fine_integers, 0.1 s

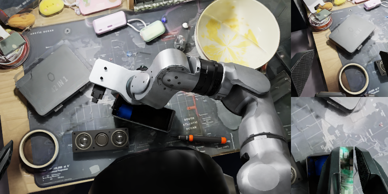R 237 47 59, 26 42 -87, 86 -51 1, 18. L 164 283 181, 75 -30 -59, -36 -93 1, 82. Camera 104 6 719, 15 -3 -99, -19 -98 0
23717,4722,5880,-24488,-13942,-6544,1798,16365,28341,18057,26102,-4831,13153,8220

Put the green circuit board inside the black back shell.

21458,3670,7493,-23685,-14007,-7311,0,16363,28349,18059,26110,-4835,13153,8220
